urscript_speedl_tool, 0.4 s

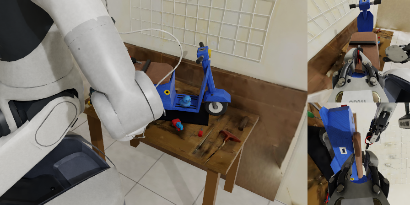R -107 504 911, -9 -1 100, 9 -100 0, 28. L -107 447 1010, 96 27 -2, -6 12 -99, 4. Camera 684, 0 55 84, 100 0 0

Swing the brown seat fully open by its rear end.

speedl(in_tool([0.000, 0.000, 0.000, 0.00, 0.00, 0.00]), a=5) # right
rq_move(194) # right
speedl(in_tool([0.038, -0.009, -0.039, -0.35, -0.31, 0.16]), a=5) # left
rq_move(255) # left
